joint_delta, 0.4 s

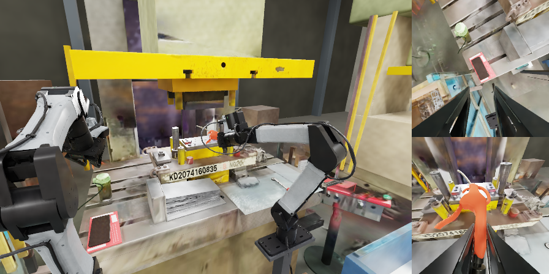R joints 18 67 54 -10 21 10, 383 -252 292, 93 -9 -36, -10 -99 -2, 21. L joints -5 76 97 -83 2 21, 273 283 321, 47 -7 -88, -41 -90 -15, 41. Camera -398 179 584, 87 -39 -30, -41 -91 0

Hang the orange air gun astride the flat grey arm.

R514382365660374429479 L436497521512468551499
